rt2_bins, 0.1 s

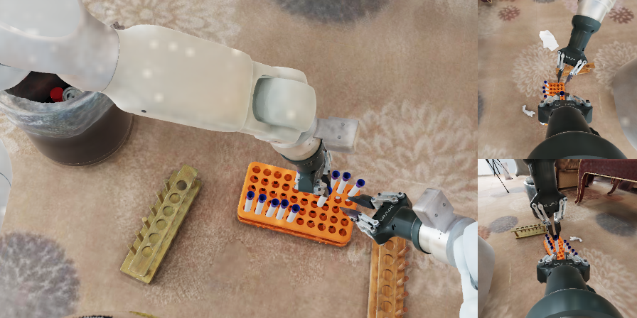R 459 -99 204, 28 64 -71, 92 -39 1, 24. L 459 -54 236, 2 -34 -94, -100 -4 -1, 15. Camera 87 -15 1212, 36 12 -92, 31 -95 0

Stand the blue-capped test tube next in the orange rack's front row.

0 128 128 128 128 128 127 192 129 126 128 128 129 129 255
